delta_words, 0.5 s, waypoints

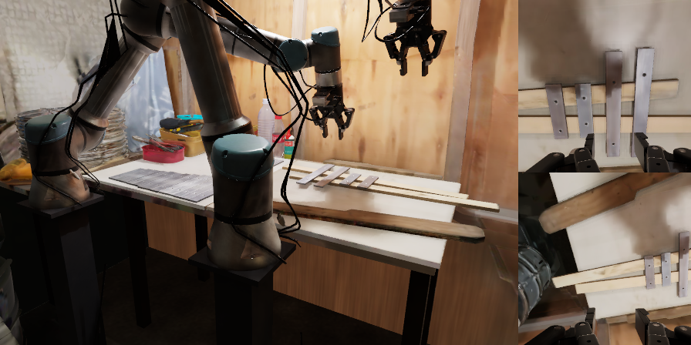R 384 20 942, 23 94 26, -74 0 68, 46. L 234 219 1147, 18 94 29, -85 0 53, 46. Camera 385, 0 29 96, 100 0 0

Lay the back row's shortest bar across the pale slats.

R right 0 tipaway 0 close 1 L left 7 up 5 away 1 tipaway 0 close 1
